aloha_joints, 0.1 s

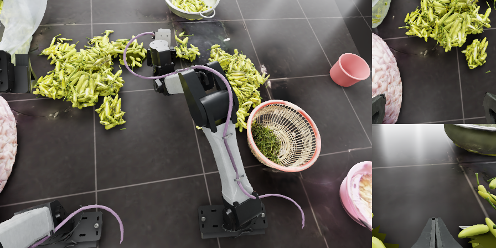R joints 23 147 91 36 21 7, 617 -33 42, 95 1 -33, 2 -100 0, 0. L joints 14 75 89 -79 6 11, 274 281 305, 44 1 -90, 3 -100 0, 90. Camera -4 -5 719, 40 -14 -91, -6 -99 13
[0.242, 1.308, 1.561, -1.378, 0.099, 0.190, 1.00, 0.400, 2.566, 1.584, 0.628, 0.365, 0.129, 0.00]

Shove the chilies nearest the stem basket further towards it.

[0.242, 1.308, 1.561, -1.378, 0.099, 0.190, 1.00, 0.370, 2.726, 1.859, 0.470, 0.400, 0.148, 0.00]
